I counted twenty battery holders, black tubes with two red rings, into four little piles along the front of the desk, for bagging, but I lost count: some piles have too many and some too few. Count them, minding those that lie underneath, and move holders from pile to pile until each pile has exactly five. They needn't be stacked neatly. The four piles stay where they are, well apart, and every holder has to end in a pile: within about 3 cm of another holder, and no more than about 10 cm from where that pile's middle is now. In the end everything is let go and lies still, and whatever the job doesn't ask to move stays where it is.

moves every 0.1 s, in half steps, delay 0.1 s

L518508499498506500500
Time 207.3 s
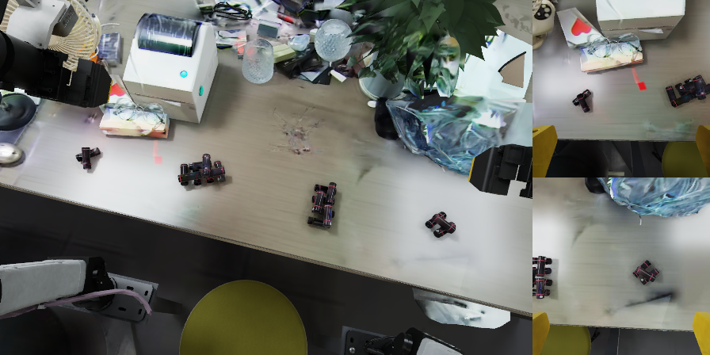C566 R594603297507589545598502482094 L428603332509588546598501479094

L536518498496512501500
L570536497488530504494
L595548499485544506494
L613566498480564511489
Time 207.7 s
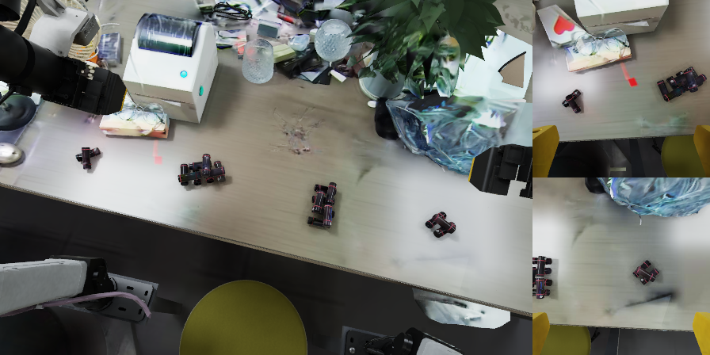C566 R594603297507589545598502482094 L435607331513591540595500469090

L617578497476578516491
L613584496477588520488
L607586497479594522492
L599594496482598525495
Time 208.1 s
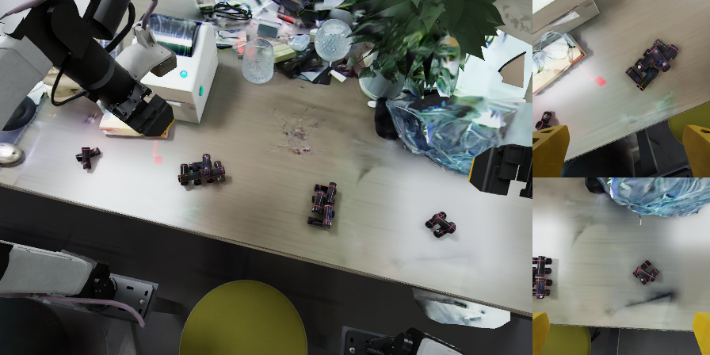C566 R594603297507589545598502482094 L454620330516597519576500435075

L594600495484600525500
L574610496490594526500
L552618498494588525500
L526606498498570523500
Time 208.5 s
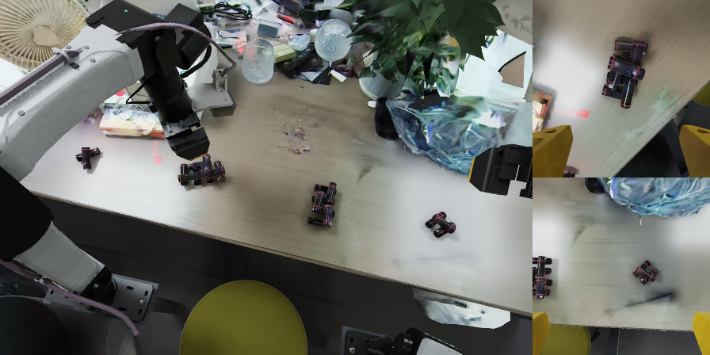C566 R594603297507589545598502482094 L469638329510600502536498407072

L510594498499558520500
L500568498500540514500
L500552498499526508500
L500528500501516504500
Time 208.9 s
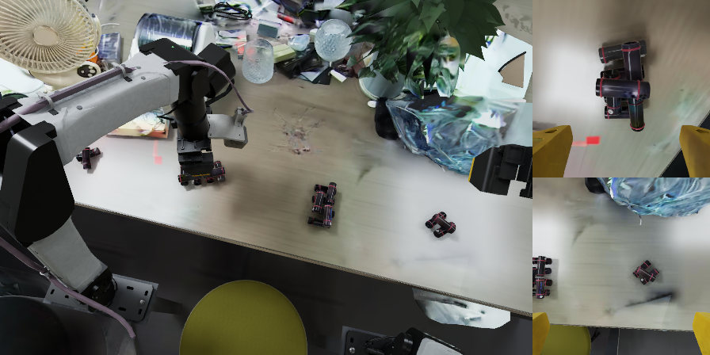C566 R594603297507589545598502482094 L471653329500600499512499401072

L504514499500512502500
L504506499500508502500
L504506499500508502500
L504506499500506502500
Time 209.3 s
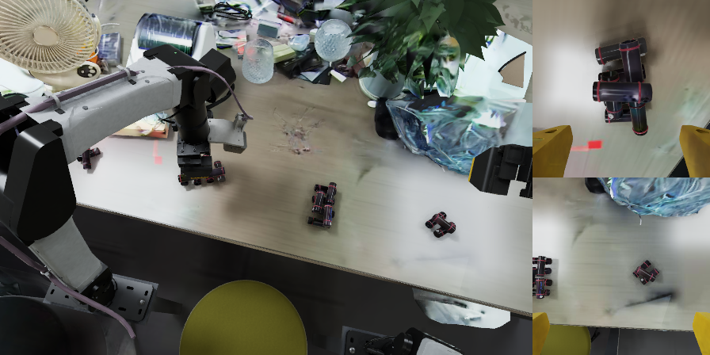C566 R594603297507589545598502482094 L470655329499600499508499400072

L506506499500506502500
L506506499
L506506499
L506504499
L506504499
L504504501
L504502501
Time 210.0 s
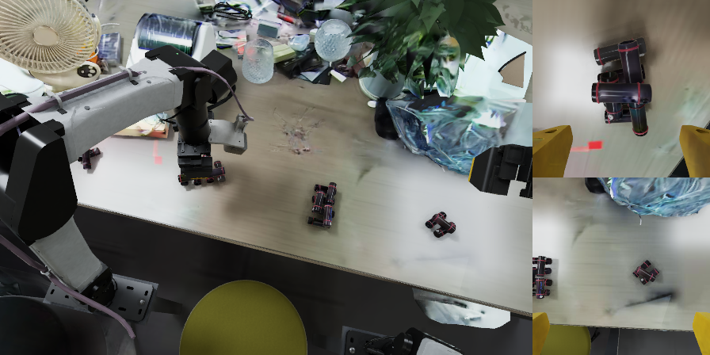C566 R594603297506589545598502482094 L470656329499600498507499400072

L504502501
L504502501
L504502501
L504502501
L504502501
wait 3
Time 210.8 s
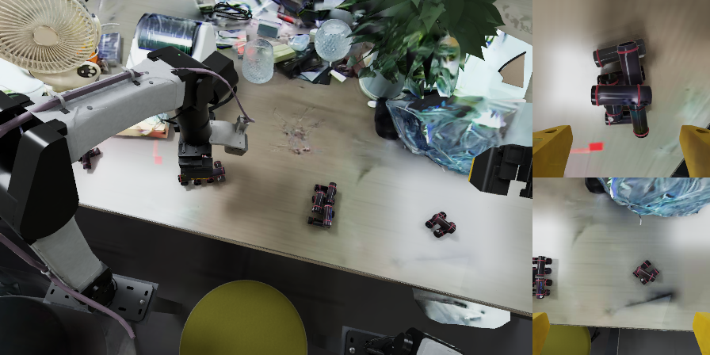C566 R594603297506589545598502482094 L471656329498600498506499400072

hold
L503512504
L505526505502502500500
L502542502
L499550494
L497548492
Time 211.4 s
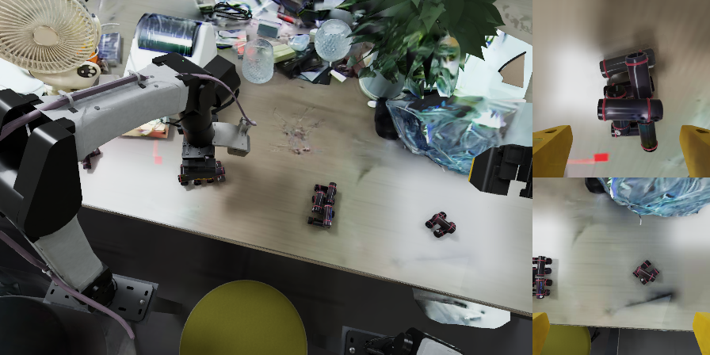C566 R594603297506589545598502482094 L472660331500600501505501400072

L495544493
L495532495
L495524495
L495514495
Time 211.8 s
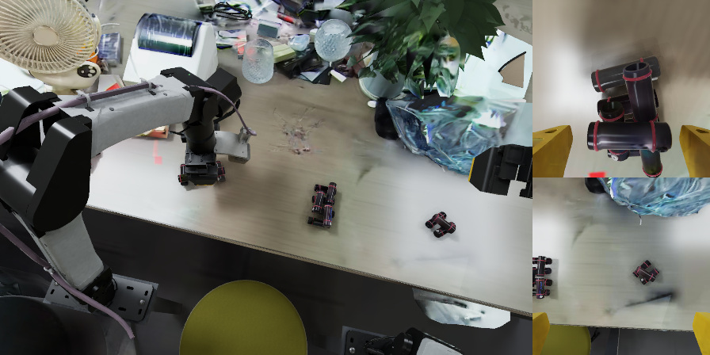C566 R594603297506589545598502482094 L472667330499600500505500400072

L495508495
L495504497
L497502496
L498502498
L498502498
L498502498
L498502498
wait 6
L498500498498500500467
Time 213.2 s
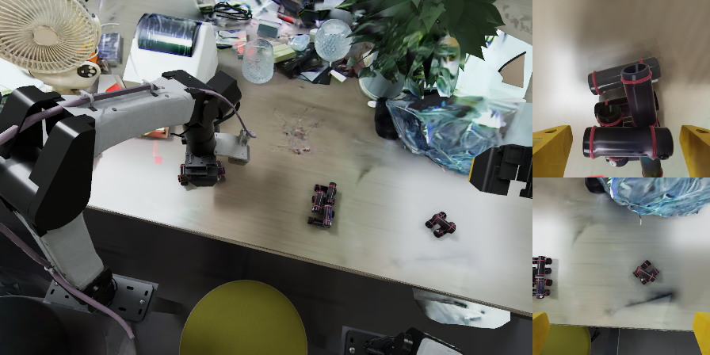C566 R594603297506589545598502482094 L472668330499600500505500400072

L498500498498500500467
L498500498500500500485
L500500500500500500489
L498498498500500500489
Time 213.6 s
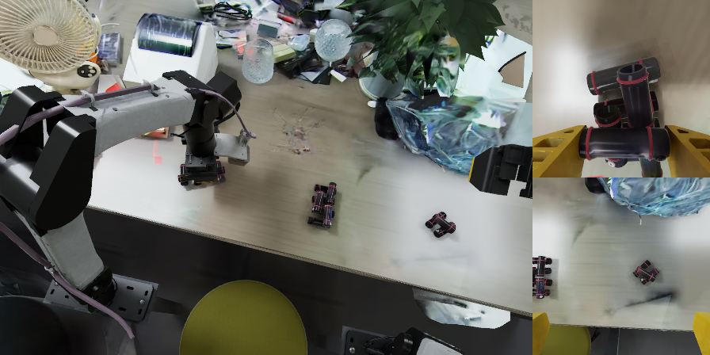C566 R594603297506589545598502482094 L472668330498600499505499400050

L498498498500500500489
L508458513507500495490
L516416526515500490490
L512382526516498487490
L508358527518496487490
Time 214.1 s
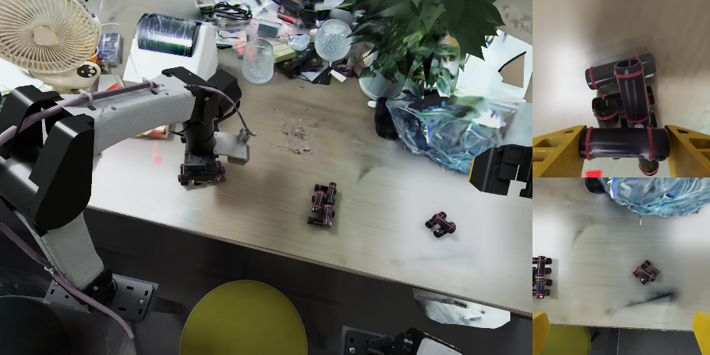C566 R594603297506589545598502482094 L472665330498600498505499400050

L460368517515488490490
L421390515515478490490
L372426508509466494490
L350454500506462497490
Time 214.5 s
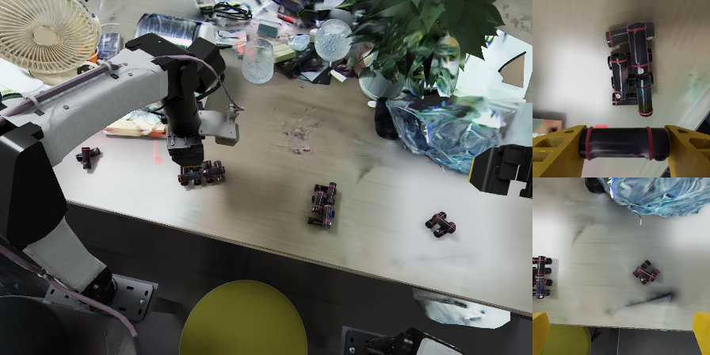C566 R594603297506589545598502482094 L464649331500600502513502401050

L335484484498458500490
L335498480496456501490
L337498482498456500490
L341494483500456500490
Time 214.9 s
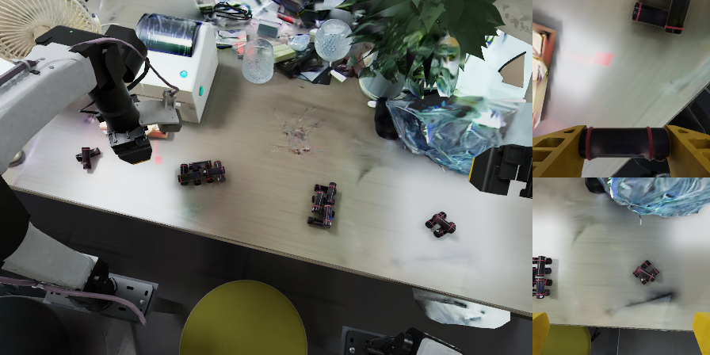C566 R594603297506589545598502482094 L436648330499600499539499408050

L344498487504458499490
L346504488504460499490
L367524489504468499490
L384542496506474501490
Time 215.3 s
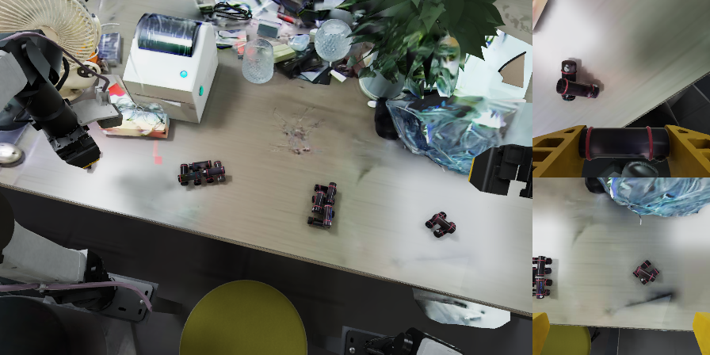C566 R594603297506589545598502482094 L409650328500600497564498423050

L428566493500482500490
L460574490498486498490
L485560492498492498490
L495544493500494498490
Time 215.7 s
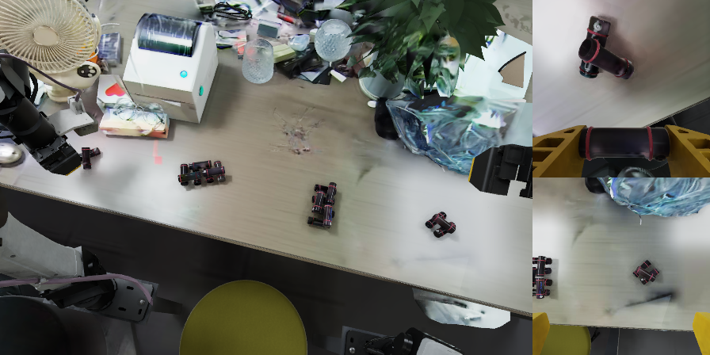C566 R594603297506589545598502482094 L397662327499600499572500430050

L495520497
L495506497
L494500501
L494498501
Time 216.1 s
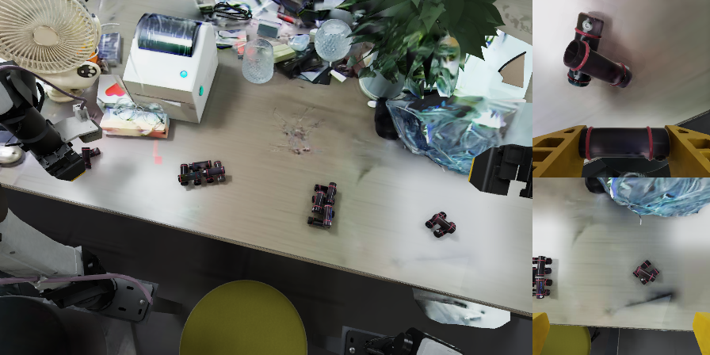C566 R594603297506589545598502482094 L397666327499600498572499430050

L494498501
L496498501
L494498501
L494498501
L496498501
L494498501
L494498501
L496498501
L494498501
L494498501
L494498501
L496498501
L496498501
L496498501
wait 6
